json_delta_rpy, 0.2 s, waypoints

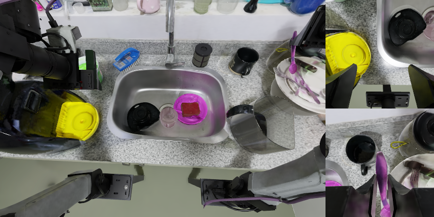R 476 -430 399, 82 -9 -57, -11 -99 -1, 17. L 286 264 379, 51 0 -86, 0 -100 0, 87. Camera 55 3 715, 43 4 -90, 5 -100 -2

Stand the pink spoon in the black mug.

{"right": {"grip": 0.00}, "left": {"position": {"x": -0.3, "y": 1.1, "z": 2.9}, "rotation": {"roll": 0.1, "pitch": -0.3, "yaw": 0.2}}}
